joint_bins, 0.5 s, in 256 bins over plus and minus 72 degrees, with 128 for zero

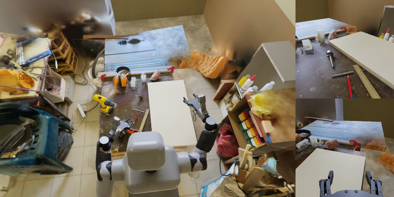R joints -4 10 35 -125 0 47 50, 465 -325 182, 93 26 -26, 27 -96 -3, 70. L joints 29 15 -6 -129 -5 31 -40, 377 129 60, 71 -59 -39, -62 -78 6, 23. Camera -110 5 1260, 48 -2 -87, -9 -100 -3

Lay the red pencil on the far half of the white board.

128 128 128 128 128 128 128 255 121 126 137 133 133 132 132 80
